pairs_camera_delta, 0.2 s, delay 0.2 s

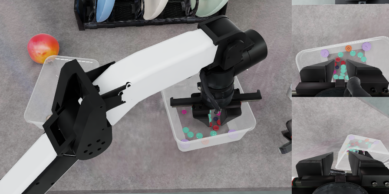R 269 58 650, -22 11 97, -88 41 -25, 30. L 144 52 744, 12 60 79, -99 8 9, 23. Camera 717, -3 -54 -84

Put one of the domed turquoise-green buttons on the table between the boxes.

R: position x=+6 y=+6 z=+10 rotation rx=-0.9 ry=+1.4 rz=-0.8 grip=-1 | L: position x=+1 y=+14 z=+15 rotation rx=-1.0 ry=-1.9 rz=+0.5 grip=-1
